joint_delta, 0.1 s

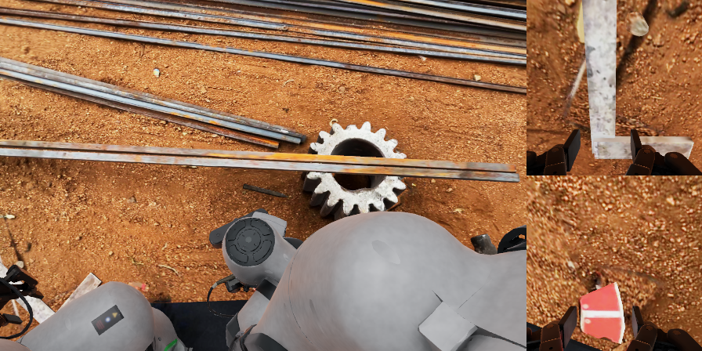R joints 28 6 23 -170 -10 171 25, 172 11 13, -5 -4 -100, 57 -82 0, 62. L joints 47 -6 35 -169 15 148 4, 31 476 51, -12 -25 -96, 89 -45 1, 57. Camera 112 -5 860, 33 5 -94, 16 -99 0

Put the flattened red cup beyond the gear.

R516521475507471509519501 L500500500500500500500499
